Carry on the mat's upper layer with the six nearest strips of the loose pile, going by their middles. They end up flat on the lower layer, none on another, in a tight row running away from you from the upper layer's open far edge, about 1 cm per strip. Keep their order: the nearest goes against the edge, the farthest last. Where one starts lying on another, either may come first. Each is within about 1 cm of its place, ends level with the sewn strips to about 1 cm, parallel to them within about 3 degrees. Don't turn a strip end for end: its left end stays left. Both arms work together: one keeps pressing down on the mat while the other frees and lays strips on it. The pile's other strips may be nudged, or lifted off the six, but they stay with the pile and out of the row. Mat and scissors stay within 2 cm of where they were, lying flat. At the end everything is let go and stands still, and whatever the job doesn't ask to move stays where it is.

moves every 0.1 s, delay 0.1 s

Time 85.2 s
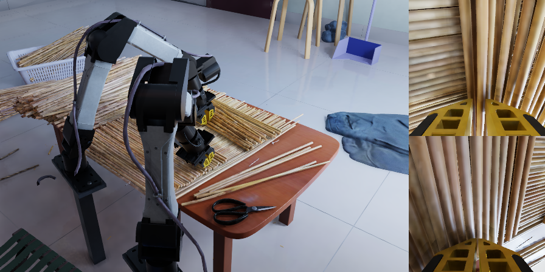C532 R502656470537587534564450559000 L502660531531593521575463554009

R491511496497498504500 L498503499499500501495
R491511496497498504500 L499503499500500501495
R491511496497498504500 L499504499
R491511496497498504500 L500493500499500502500
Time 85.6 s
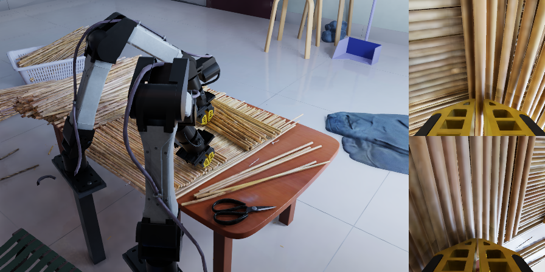C532 R502656470537587534564450559000 L502660531531593521575463555006

R491511496497498504500 L502482501498500502507
R491511496497498504500 L495473497494499507500
R491511496497498504500 L492465496493497508500
R491511496497498504500 L490466495492496507500
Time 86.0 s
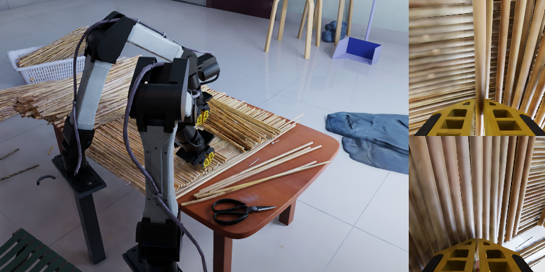C532 R502656470537587534564450559000 L497658527520597513579476557006

R491511496497498504500 L487474493492494507500
R491511496497498504500 L494482497495495503500
R491511496497498504500 L496490500497495501500
R491511496497498504500 L495495500497495501500
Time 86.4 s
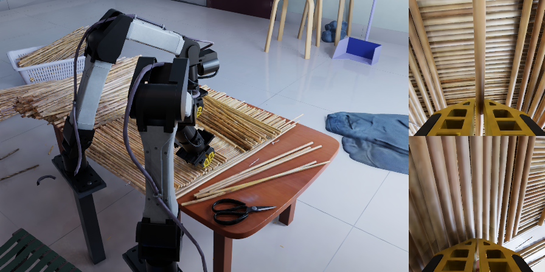C532 R502656470537587534564450559000 L490654522507600504579492560006

R491511496497498504500 L491498498496495503500
R491511496497498504500 L491500498496495503500
R491511496497498504500 L491502499496496503500
R491511496497498504500 L494502500497496502500
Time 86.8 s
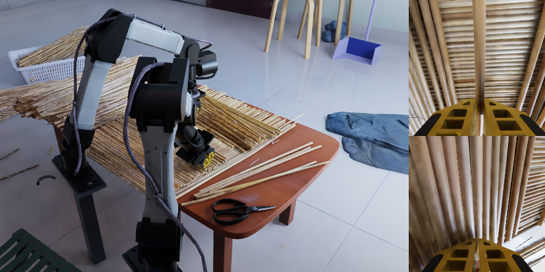C532 R502656470537587534564450559000 L487654521503600500578498562006

R491511496497498504500 L495505501498496501500
R491511496497498504500 L496507501499496500500
R491511496497498504500 L496508501499496500500
R491511496497498504500 L499505503499497499500
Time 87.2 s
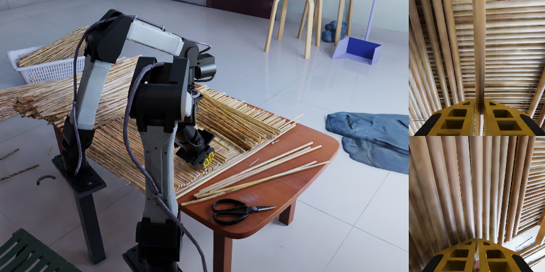C532 R502656470537587534564450559000 L485656519500600498578501563006

R491511496497498504500 L501504504500497499500
R491511496497498504500 L501505504500497498500
R491511496497498504500 L501505504500497499500
R491511496497498504500 L500502504500497499500
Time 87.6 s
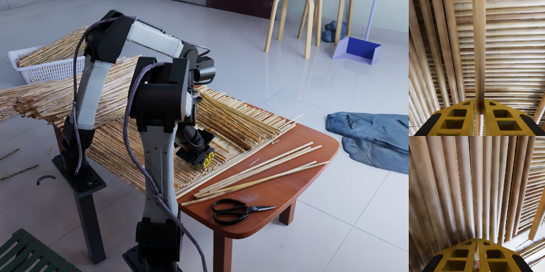C532 R502656470537587534564450559000 L484658519500600497577502563006

R491511496497498504500 L502500505500497499500
R491511496497498504500 L502500505500497499500
R491511496497498504500 L502499505500497499500
R491511496497498504500 L502499505500497499500
R491511496497498504500 L502499505
R491511496497498504500 L502499505
R491511496497498504500 L502499505
R491511496497498504500 L502499504
R491511496497498504500 L503499503
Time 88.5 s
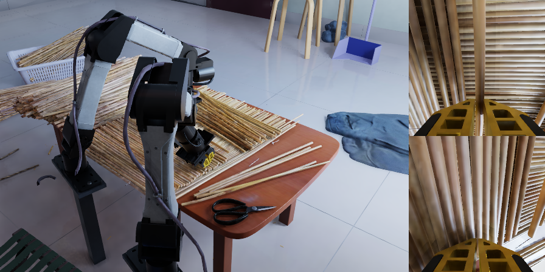C532 R502656470537587534564450559000 L484658519500600497576502565006

R491511496497498504500 L503499503
R491511496497498504500 L503499503
R491511496497498504500 L503499502
R491511496497498504500 L503499502
R491511496497498504500 L502503501
R491511496497498504500 L501505500
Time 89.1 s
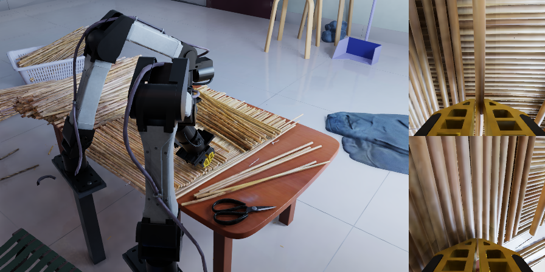C532 R502656470537587534564450559000 L484658520500600497576502565006

R491511496497498504500 L500506500
R491511496497498504500 L498508498
R491511496497498504500 L498510498
R491511496497498504500 L498510498
